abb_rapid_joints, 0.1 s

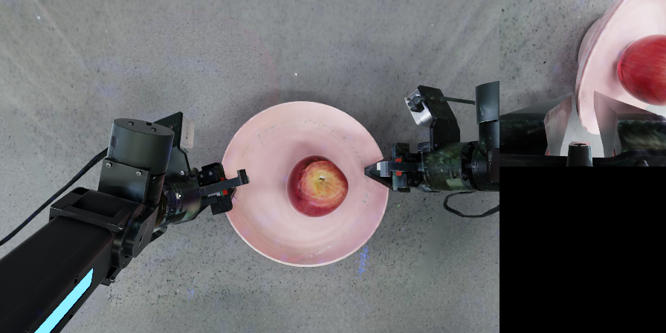R joints -4 113 58 -22 -34 2, 359 -175 75, 20 56 -80, -1 82 57, 23. L joints -22 115 57 -6 25 -33, 354 36 74, 21 -54 -82, -4 83 -56, 23. Camera 240 12 719, 22 -2 -98, -10 -100 0
T_ROB_R: MoveAbsJ [-4.3,112.9,57.9,-22.3,-34.3,2.1], vmax, fine, tool0;
T_ROB_R: g_MoveTo 23.2;
T_ROB_L: MoveAbsJ [-21.7,114.7,57.4,-5.6,25.1,-33.0], vmax, fine, tool0;
T_ROB_L: g_MoveTo 22.8;

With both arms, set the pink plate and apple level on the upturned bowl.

T_ROB_R: MoveAbsJ [-5.5,111.2,58.1,-25.7,-33.0,0.4], vmax, fine, tool0;
T_ROB_R: g_MoveTo 33.9;
T_ROB_L: MoveAbsJ [-21.0,112.2,56.4,-7.8,25.8,-31.5], vmax, fine, tool0;
T_ROB_L: g_MoveTo 34.1;
